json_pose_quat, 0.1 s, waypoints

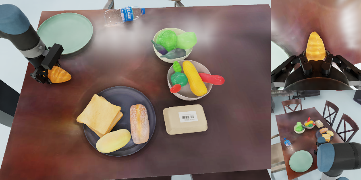R 391 1 16, 0 0 -100, -36 -93 0, 66. Camera 702 -400 630, 4 45 -89, 100 -6 1
{"arm": {"position": [0.391, 0.001, 0.016], "rotation": [0.002, -0.983, 0.181, 0.000], "gripper": 0.066}}

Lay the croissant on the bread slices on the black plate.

{"arm": {"rotation": [0.003, -0.984, 0.177, 0.001], "gripper": 0.026}}
